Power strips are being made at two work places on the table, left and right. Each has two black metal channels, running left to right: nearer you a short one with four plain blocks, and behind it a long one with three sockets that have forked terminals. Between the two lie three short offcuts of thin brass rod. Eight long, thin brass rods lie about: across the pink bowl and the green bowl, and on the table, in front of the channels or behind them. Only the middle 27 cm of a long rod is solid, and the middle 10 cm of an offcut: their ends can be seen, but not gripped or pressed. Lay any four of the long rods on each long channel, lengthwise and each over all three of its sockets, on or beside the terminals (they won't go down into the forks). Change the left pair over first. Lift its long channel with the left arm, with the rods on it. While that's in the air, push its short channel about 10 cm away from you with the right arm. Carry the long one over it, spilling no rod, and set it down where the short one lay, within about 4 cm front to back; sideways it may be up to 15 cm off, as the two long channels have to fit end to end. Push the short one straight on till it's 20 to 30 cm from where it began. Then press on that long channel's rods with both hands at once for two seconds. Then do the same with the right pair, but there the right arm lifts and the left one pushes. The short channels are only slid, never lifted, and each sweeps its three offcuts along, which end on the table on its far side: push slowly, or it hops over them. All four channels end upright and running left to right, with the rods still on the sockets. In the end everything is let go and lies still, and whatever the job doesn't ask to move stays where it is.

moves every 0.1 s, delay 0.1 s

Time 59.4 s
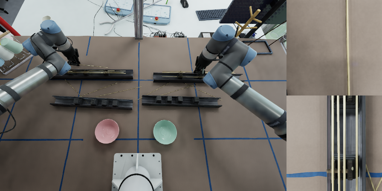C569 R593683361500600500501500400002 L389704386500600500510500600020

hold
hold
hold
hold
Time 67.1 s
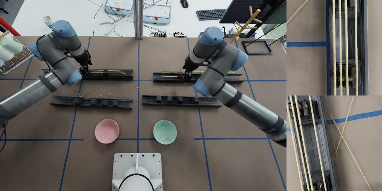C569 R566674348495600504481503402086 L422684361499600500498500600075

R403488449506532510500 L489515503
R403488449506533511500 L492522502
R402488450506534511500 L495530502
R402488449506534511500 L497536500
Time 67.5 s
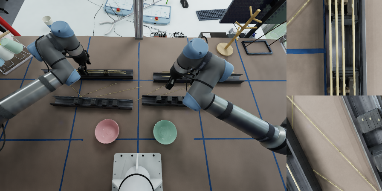C569 R543671336490599511456505410087 L419687362499600500498500600080

R402487449506533510500 L498535500
R403487449506533510500 L500533500
R404487449506531509500 L500526500
R404487449505530509500 L500520500
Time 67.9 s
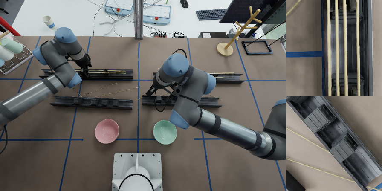C569 R520668324486597519433505426087 L419695362499600500498500600080

R410488452505526508500 L501513500
R415489455504522507500 L501508500
R428491462503518506500 L501505500
R438493467503514504500 L501503500
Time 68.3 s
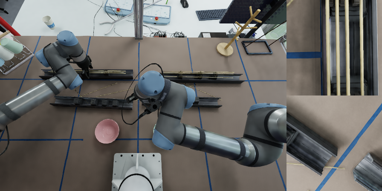C569 R498666312484595527418502443087 L419699362499600500498500600080

R453494475502510503500
R465496481501507502500
R478497488501504501500
R487499493
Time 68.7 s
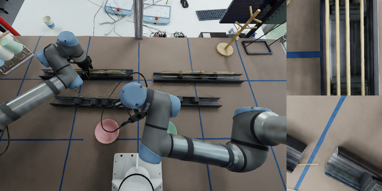C569 R485664305484594530413501452087 L419699362499600500498500600080

R493499496
R497500498
hold
hold
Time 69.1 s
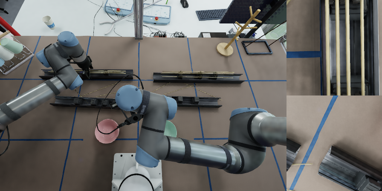C569 R483664304484594530412501453087 L419699362499600500498500600080

hold
hold
R498506500498500500500 L499499500500500500460
R496512500497501499500 L499499500500500500460
R490528499490503496500 L499499500500500500460
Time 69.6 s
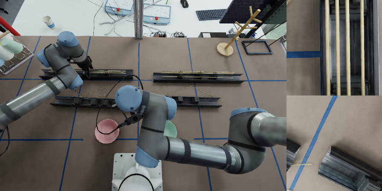C569 R483664303484594530412501453087 L419699362499600500498500600080

R486543498485505494500
R480561497477507490500 L499500500500500500460
R477574496471509487500 L499500500500500500460
R479577497475508489500 L499496500500500500460
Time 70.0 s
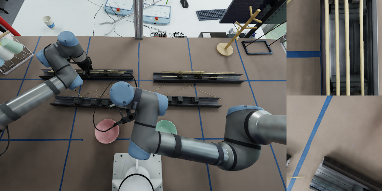C569 R480674303490598520410500456087 L419699362499600500498500600058

R483575498480506491500 L499492500500500500460
R489564499487504495500 L500481500
R493554500493503497500 L501470501
R497543500496501499500 L501457501
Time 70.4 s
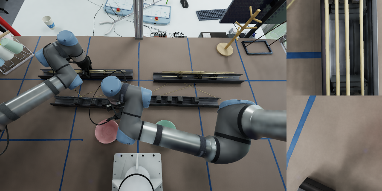C569 R475692302499600502408500461087 L419697362499600500498500600058

R498534501 L501447501
R499527499 L500446501
R499522499 L500447500
R499515500 L500458500
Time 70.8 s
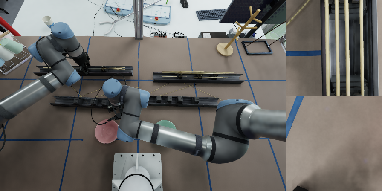C569 R475701302500600500408500461087 L419686362499600500498500600058

R499509500 L500467500
R499504500 L501479500
L501487501
L501493501
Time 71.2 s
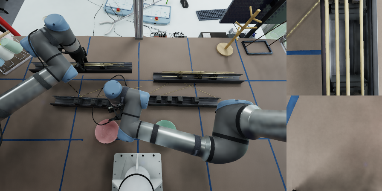C569 R475704302500600500408500461087 L418678362499600500498500600058

L501496501
L501497501
L501498501
L501498501
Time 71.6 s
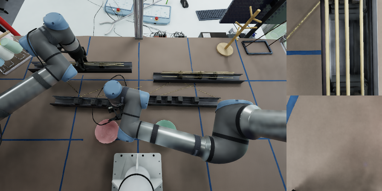C569 R475704302500600500408500461087 L418677362499600500498500600058

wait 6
R501500501501501500500
R500500501501502500500
R500500503501505500500
R500500505500508500500
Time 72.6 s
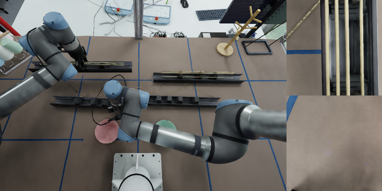C569 R474704302500600500408500462087 L419676362499600500498500600058

R500500507500510500500
R501500509500512500500
R500498513500511500500
R500498516500509500500
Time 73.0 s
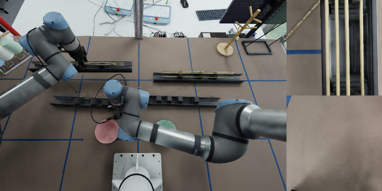C569 R474704303500600500405500469087 L419676362499600500498500600058

R500497520500505500500
R501497523
R501497525
R501496526
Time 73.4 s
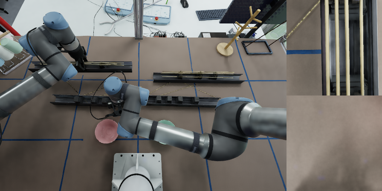C569 R474703307500600500403500474088 L419676362499600500498500600058

R501496526
R501496526
R501496526500499500500
R500496526
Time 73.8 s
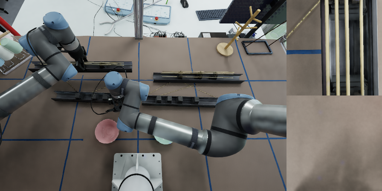C569 R474703313500600500403500474088 L419676362499600500498500600058

R500495526
R500495526
R500495526500499500500
R500496526
